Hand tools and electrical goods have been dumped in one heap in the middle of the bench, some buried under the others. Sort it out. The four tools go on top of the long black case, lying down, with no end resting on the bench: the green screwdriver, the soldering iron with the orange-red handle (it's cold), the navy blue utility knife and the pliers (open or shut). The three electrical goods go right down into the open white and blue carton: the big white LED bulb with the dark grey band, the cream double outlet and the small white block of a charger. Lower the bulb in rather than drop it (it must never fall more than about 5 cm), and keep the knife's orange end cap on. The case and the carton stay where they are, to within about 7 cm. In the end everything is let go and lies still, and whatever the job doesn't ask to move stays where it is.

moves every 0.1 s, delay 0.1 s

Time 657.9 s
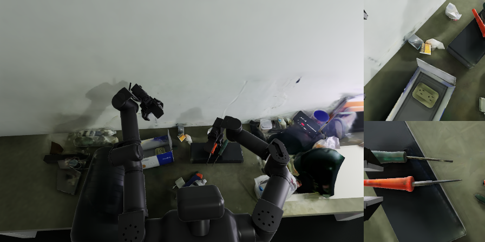C555 R543794408505600506412501548037e600726345 L455741430519597516427525436091e440699346

L504481508507502501500e506508502
L512482505506504500500e506509502
L515489502504505501500e504508502
L516494498503507502500e502508501
L518498496502508502500e499511501
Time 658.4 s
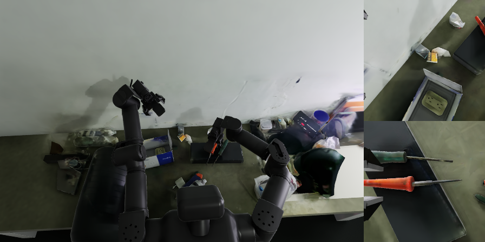C555 R543794408505600506412501548037e600726345 L460733433520595524424530443091e442701347

L514507493499507505500e496513501
L515515489497507506500e494512501
L518520486495508506500e494512501
L519528483493509507500e496510500
L514528483493508506500e497508500
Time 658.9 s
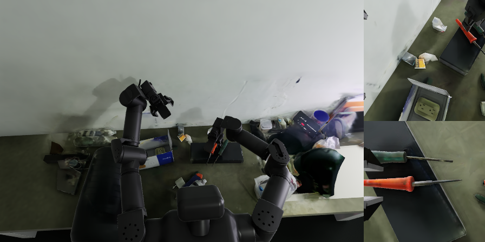C555 R543794408505600506412501548037e600726345 L471735428523596519416529453091e443705347

L512522483494507504500e496508500
L511523483493506503500e495509500
L510525482492505502500e497508500
L507524483492504502500e496507500
L505522483492504502500e496506500
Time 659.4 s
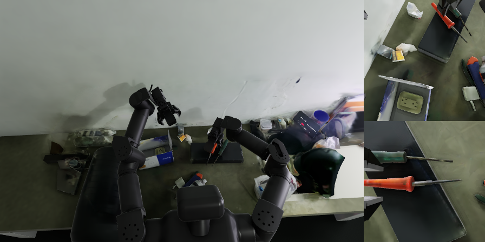C555 R543794408505600506412501548037e600726345 L479746419520598504410520460091e442709348

L503519485493503502500e497505500
L502516488494502501500e496505499
L501513490495501501500e496504500
L500511492497501501500e496503499
L499506495e497502500
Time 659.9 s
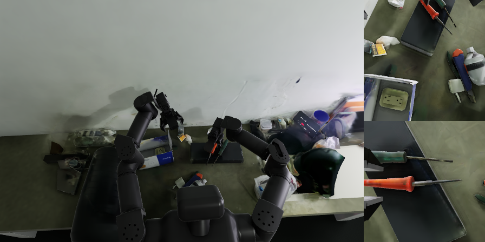C555 R543794408505600506412501548037e600726345 L482755413519598492408515463091e441711348

L498503499e499501500
hold
hold
hold
hold
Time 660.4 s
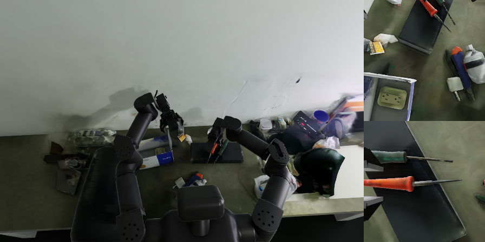C555 R543794408505600506412501548037e600726345 L481756412519598491408514463091e439712347

L502503490499503501500
L504506479499507503500
L506513462500513506500
L507517451500517507500e467490491
L510521443501520508500e472484491
L508521442502521511500
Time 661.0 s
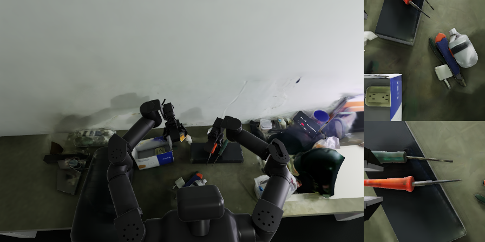C555 R543794408505600506412501548037e600726345 L486761396510599488402508481091e429711344

L513523441502523511500
L517524442503523510500
L522526445504524509500e512486503
L525528446505526509500e524484507
L526529452507528511500
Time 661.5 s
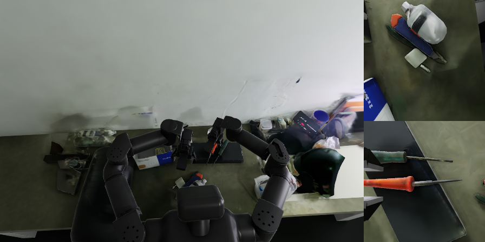C555 R543794408505600506412501548037e600726345 L496774368489599494403490521091e429708344

L530531453507528510500
L534533455508528509500
L534534456509528509500e558508506
L529536462508525507500e553513502
L523537470507521506500
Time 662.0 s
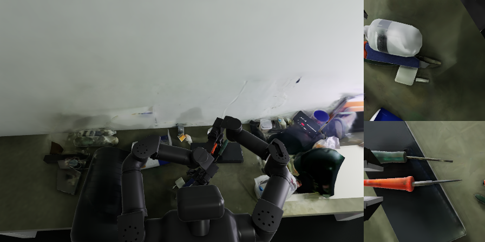C555 R543794408505600506412501548037e600726345 L513790347475595518427469561091e450709348

L510532484504512503500
L504526492499505500500
L499513501
L499505501
hold
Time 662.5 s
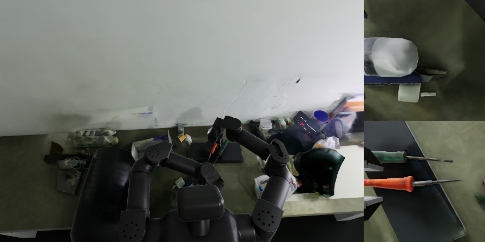C555 R543794408505600506412501548037e600726345 L517801342475593527439463570091e459720348

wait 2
L495509501
L491519502
L487528504
L488532507
L489530508
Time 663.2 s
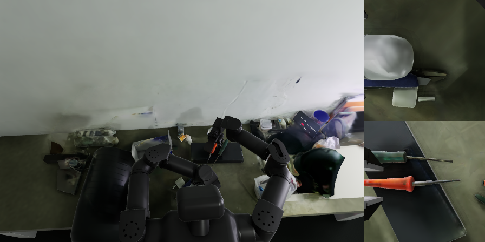C555 R543794408505600506412501548037e600726345 L514809343475593527439463570091e457724348

L491526507e495522496
L493519505e494522495
L495516503
L498508502500499500460
L499502501500499501460
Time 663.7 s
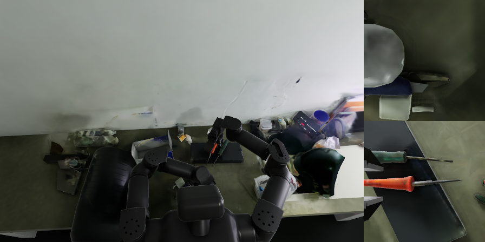C555 R543794408505600506412501548037e600726345 L511820346475593527439463570087e455732346

L500500500500500501460
L500500500500500500460
L500500500500500500460
L500500500500500500460
L500489500
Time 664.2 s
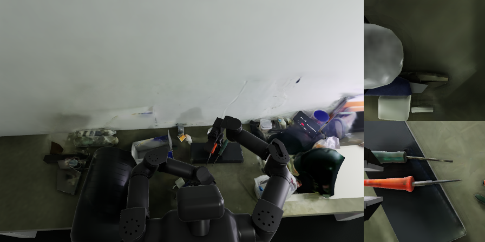C555 R543794408505600506412501548037e600726345 L510820346474593527439463570071e455732346

L500479500
L501463502e491484504
L501454502e491476505
L502457502
L501464503
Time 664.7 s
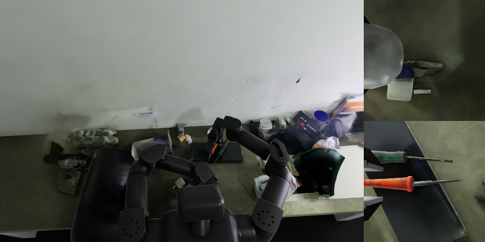C555 R543794408505600506412501548037e600726345 L510806345474593526439463570071e453726347

L500480503
L501492502e500489501
Le501493501
hold
hold
